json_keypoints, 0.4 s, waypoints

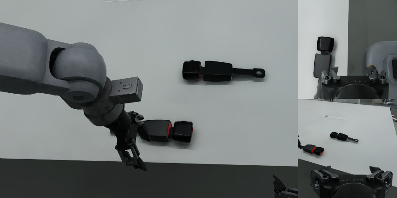R 295 -334 181, 77 24 -60, 29 -96 0, 102. L 371 -23 65, -6 -26 -96, -100 -2 7, 75. Camera -4 -204 862, 54 20 -82, 10 -98 -17
{"right": {"points": [203.3, -361.9, 252.6, 277.3, -275.4, 180.8, 312.9, -391.9, 180.7]}, "left": {"points": [378.5, 8.2, 180.1, 323.5, -24.4, 68.0, 418.3, -22.4, 61.2]}}

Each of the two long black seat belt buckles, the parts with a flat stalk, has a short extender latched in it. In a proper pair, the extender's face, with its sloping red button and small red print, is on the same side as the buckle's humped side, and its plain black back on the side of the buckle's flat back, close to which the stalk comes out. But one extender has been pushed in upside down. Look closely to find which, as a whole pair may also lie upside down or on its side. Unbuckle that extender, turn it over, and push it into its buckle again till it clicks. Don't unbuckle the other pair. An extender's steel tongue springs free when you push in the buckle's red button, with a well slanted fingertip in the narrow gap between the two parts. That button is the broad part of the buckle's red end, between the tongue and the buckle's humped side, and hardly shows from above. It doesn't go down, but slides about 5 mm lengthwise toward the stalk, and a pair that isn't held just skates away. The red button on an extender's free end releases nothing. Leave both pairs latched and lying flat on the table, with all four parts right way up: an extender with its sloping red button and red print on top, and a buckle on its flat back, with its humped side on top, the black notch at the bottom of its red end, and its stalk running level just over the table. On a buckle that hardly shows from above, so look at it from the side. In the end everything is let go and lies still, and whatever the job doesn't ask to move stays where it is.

{"left": {"points": [460.4, -5.1, 191.5, 412.9, -6.1, 71.5, 507.6, -13.6, 71.7]}}
